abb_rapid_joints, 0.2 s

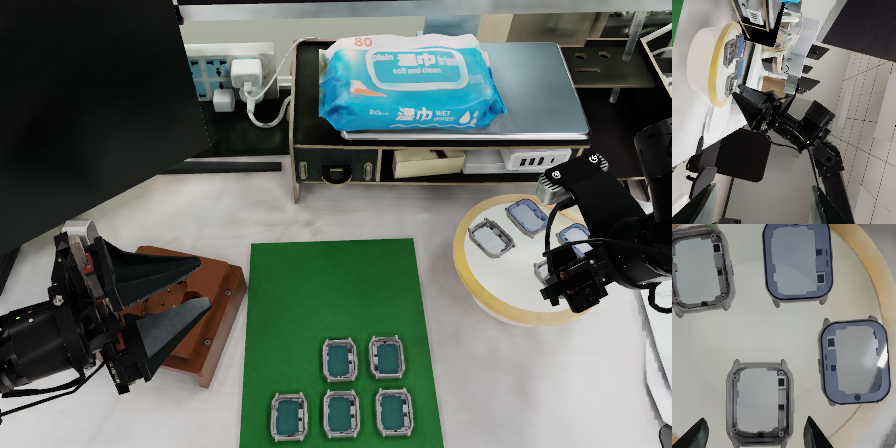R joints 5 94 65 -37 -8 -17, 377 -244 88, 37 17 -91, 40 -91 -1, 46. L joints -5 81 31 39 61 -90, 321 128 182, 40 -91 -10, 22 -1 97, 48. Camera 72 19 604, 59 -3 -80, -5 -100 0
T_ROB_R: MoveAbsJ [4.9,94.4,65.2,-36.8,-8.1,-16.7], vmax, fine, tool0;
T_ROB_R: g_MoveTo 45.5;
T_ROB_L: MoveAbsJ [-4.8,81.1,30.8,39.1,61.1,-89.7], vmax, fine, tool0;
T_ROB_L: g_MoveTo 47.6;

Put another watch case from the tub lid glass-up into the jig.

T_ROB_R: MoveAbsJ [4.9,94.9,64.0,-35.3,-8.1,-16.8], vmax, fine, tool0;
T_ROB_R: g_MoveTo 45.1;
